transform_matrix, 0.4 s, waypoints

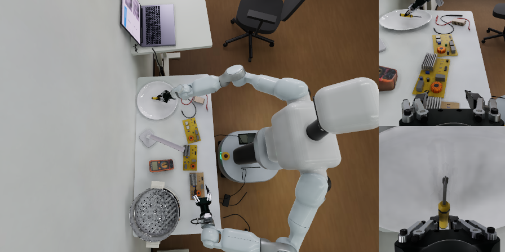R 759 -435 41, 76 -14 -64, 19 98 0, 17. L 477 228 161, 6 -81 -58, -100 -8 0, 61. Camera 544 132 1452, -1 -23 -97, -100 6 0
right matrix: -0.627 0.186 0.757 0.759 0.122 0.983 -0.140 -0.435 -0.770 0.004 -0.639 0.041; gripper: 0.017
left matrix: 0.051 -0.997 0.064 0.477 -0.574 -0.082 -0.815 0.228 0.817 0.004 -0.576 0.161; gripper: 0.061

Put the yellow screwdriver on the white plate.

right matrix: -0.633 0.184 0.752 0.758 0.117 0.983 -0.142 -0.432 -0.765 -0.002 -0.644 0.020; gripper: 0.005
left matrix: 0.050 -0.997 0.065 0.478 -0.574 -0.082 -0.815 0.228 0.817 0.004 -0.576 0.162; gripper: 0.062
